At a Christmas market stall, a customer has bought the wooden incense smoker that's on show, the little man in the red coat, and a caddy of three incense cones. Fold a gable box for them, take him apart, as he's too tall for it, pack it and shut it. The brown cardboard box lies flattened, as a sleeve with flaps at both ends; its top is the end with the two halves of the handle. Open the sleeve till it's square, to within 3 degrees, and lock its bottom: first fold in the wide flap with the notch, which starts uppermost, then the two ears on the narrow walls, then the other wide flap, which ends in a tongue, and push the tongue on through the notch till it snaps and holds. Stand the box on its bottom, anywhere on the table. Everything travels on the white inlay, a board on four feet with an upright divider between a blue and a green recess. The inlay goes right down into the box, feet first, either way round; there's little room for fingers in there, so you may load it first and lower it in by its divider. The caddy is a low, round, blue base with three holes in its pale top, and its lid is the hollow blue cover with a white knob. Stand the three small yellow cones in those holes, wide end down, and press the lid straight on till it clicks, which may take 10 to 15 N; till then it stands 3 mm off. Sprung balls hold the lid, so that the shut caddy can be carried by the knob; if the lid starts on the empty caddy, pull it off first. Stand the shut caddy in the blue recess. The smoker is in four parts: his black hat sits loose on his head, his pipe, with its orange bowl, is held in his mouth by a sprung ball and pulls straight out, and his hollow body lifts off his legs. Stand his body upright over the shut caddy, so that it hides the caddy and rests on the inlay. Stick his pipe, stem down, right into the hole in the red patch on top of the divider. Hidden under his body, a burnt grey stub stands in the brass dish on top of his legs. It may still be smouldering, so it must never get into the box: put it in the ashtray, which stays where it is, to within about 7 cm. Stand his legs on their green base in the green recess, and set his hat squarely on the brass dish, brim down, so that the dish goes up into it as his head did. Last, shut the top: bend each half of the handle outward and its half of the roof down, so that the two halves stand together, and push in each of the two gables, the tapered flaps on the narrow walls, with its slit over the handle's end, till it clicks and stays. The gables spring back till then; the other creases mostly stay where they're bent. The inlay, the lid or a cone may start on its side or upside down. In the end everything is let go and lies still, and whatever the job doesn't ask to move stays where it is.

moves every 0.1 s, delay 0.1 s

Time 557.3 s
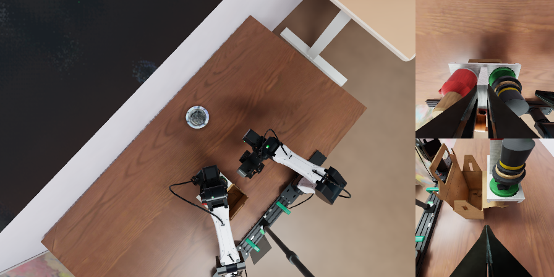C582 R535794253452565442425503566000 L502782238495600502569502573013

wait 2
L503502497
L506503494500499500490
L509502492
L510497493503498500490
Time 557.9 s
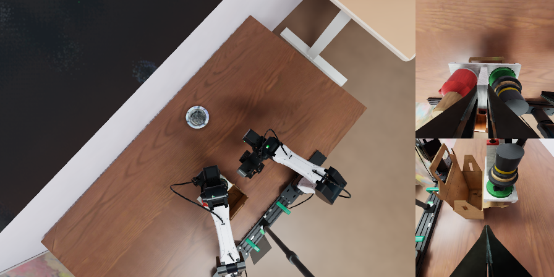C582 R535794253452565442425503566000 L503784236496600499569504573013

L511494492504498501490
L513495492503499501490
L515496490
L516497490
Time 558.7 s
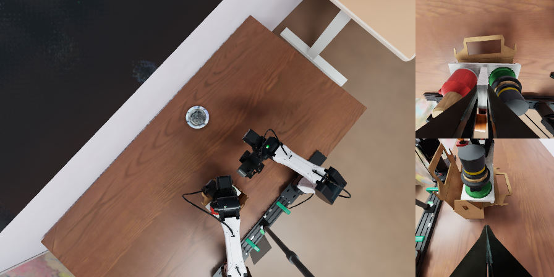C582 R535794253452565442425503566000 L513784228495600500569504573013

L511499495
L507499498
L505499499
L505499499
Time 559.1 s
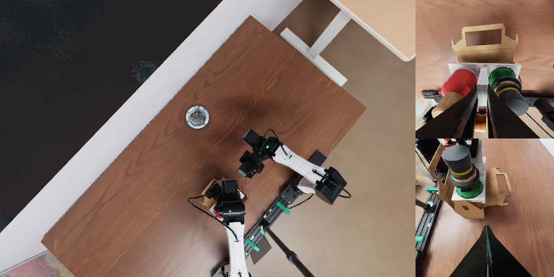C582 R535794253452565442425503566000 L517784225495600500568504573013

L506499498
L507499498
L507499498
L504499500
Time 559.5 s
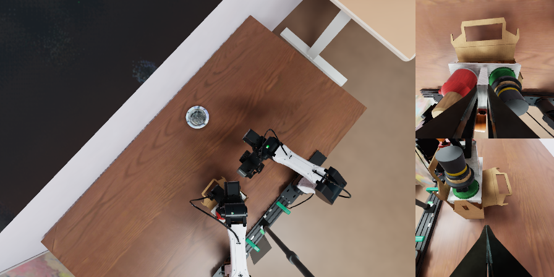C582 R535794253452565442425503566000 L519784223495600500568504573013

L502499502
L500500503
L500500503
L500499503
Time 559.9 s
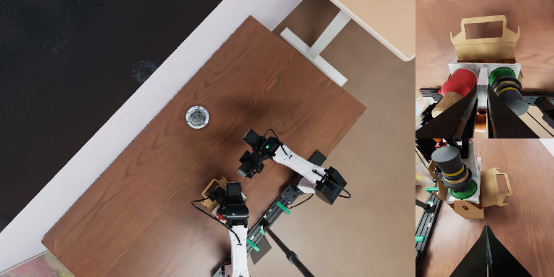C582 R535794253452565442425503566000 L519784223495600500568503574013

L500499503
L500499502
hold
hold
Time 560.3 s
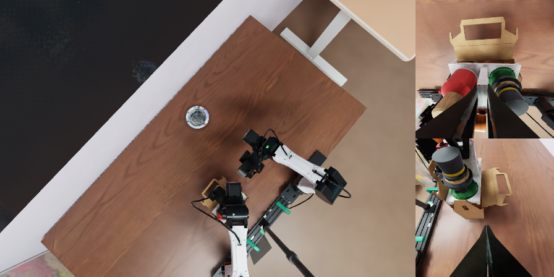C582 R535794253452565442425503566000 L519784223495600502567502574013

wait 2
L502501499499498500490
L503503498499497500490
L503504498499495500490
L503505497498494499490
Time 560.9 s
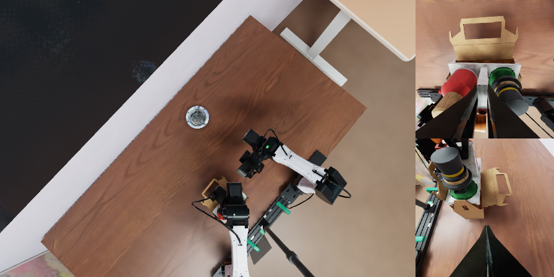C582 R535794253452565442425503566000 L520784223495600501566503575013

L502505498499495500490
L501506499499496500490
L501507499
L500507499
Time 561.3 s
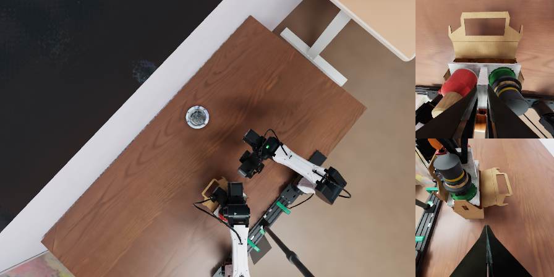C582 R535794253452565442425503566000 L521786222495600500563503578013

L500505499
L500502499
hold
hold
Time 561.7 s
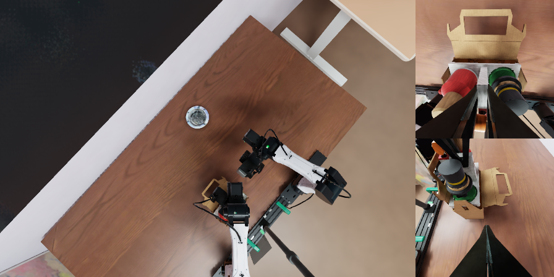C582 R535794253452565442425503566000 L521787222495600499562504578013

L500505500
L500511500
L500515499
L500516498
L500520499
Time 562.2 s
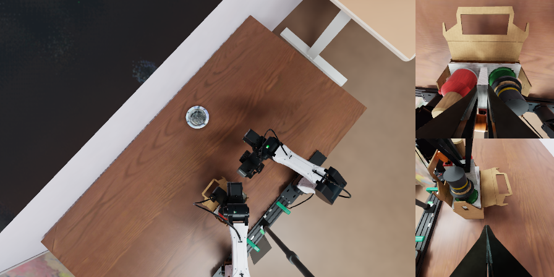C582 R535794253452565442425503566000 L521791222495600500562503578013

L500524499
L500529498
L500532497
L500532497
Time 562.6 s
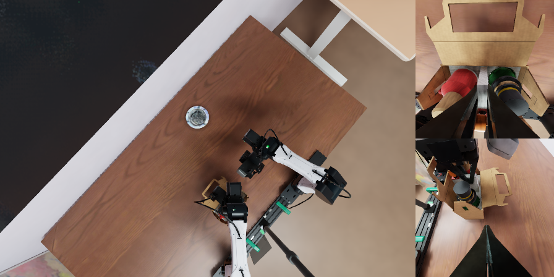C582 R535794253452565442425503566000 L521800223494600501562503578013

L500531497
L500523497
L500521497
L500520498
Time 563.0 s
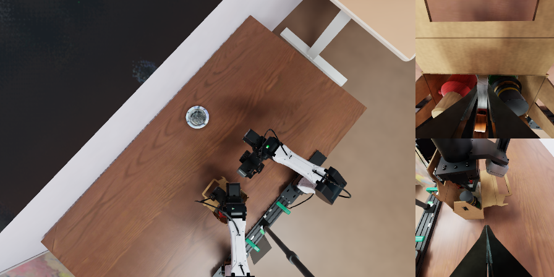C582 R535794253452565442425503566000 L521808222494600502562502578013

L500517498
L500517497496500499490
L500518499497500499490
L500519498496500499490
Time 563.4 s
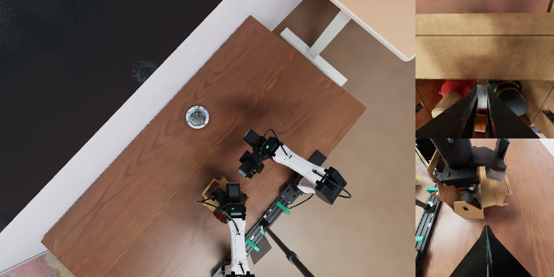C582 R535794253452565442425503566000 L521811222494600503562501578013

L500519497495500499490
L500519497495500499490
L500519498496500499490
L500518497496500499490
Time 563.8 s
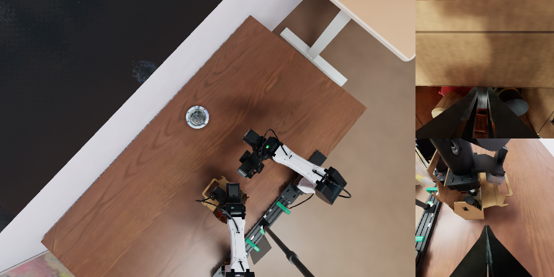C582 R535794253452565442425503566000 L521814223494600504562501578013

L500515496495500499490
L500513496495500499490
L500511497496500499490
L500511497496500499490
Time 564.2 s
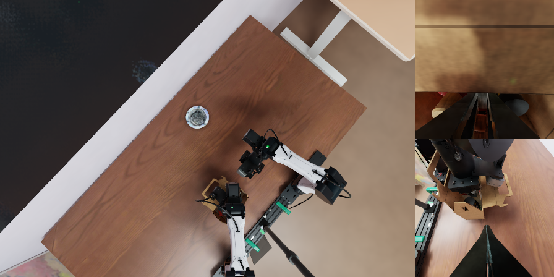C582 R535794253452565442425503566000 L521815222494600503562501578013

L500511498496500499490
L500510498496500499490
L500508498497500499490
L500508498497500499490
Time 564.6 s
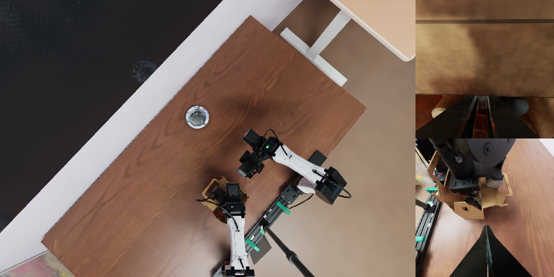C582 R535794253452565442425503566000 L521816222495600503562501578013

L500507498497501500490
L500507498497501500490
L499507498497501500490
L499504498
L499500498
L500500499497500500508
L500501500
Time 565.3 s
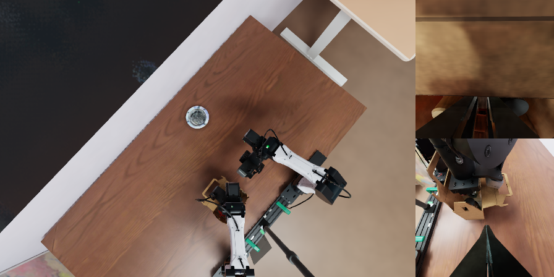C582 R535794253452565442425503566000 L521816222495600502562501578013

L499500500
hold
hold
L499500500499501500514
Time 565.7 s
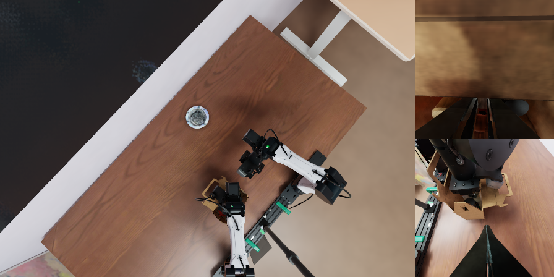C582 R535794253452565442425503566000 L521816222495600501562502578013

L499500500499501500508
hold
L500497502
L500497503
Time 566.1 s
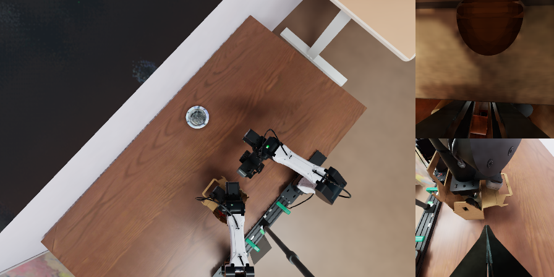C582 R535794253452565442425503566000 L521817222495600499562504578021

L500497502
L500498501
L500490501
L499482502
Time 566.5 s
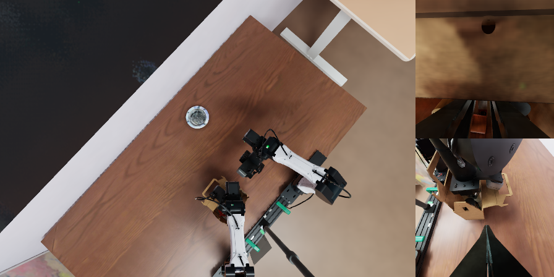C582 R535794253452565442425503566000 L521816222495600499563504578021

L499474504
L498469505503500500500
L498460505504500500500
L496451506505499500500
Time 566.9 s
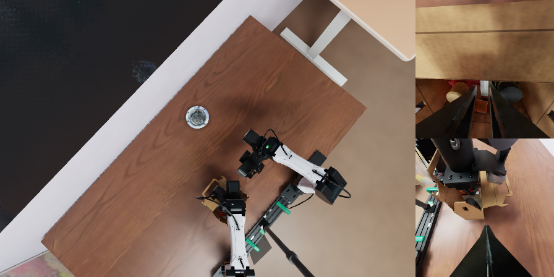C582 R535794253452565442425503566000 L521810222495600496563506577021

L495443508511499501500
L494440509516499501500
L494449505516499501500
L494459503514499501500
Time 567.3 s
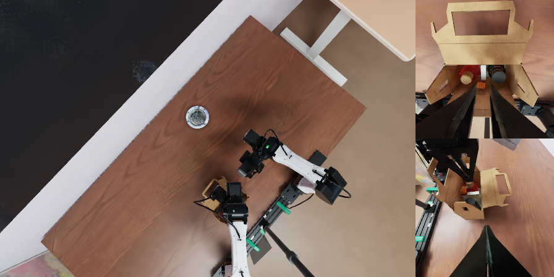C582 R535794253452565442425503566000 L520793224495600505563499577021

L496477500508499501500
L496489499504499500500
L497494499
L497495499
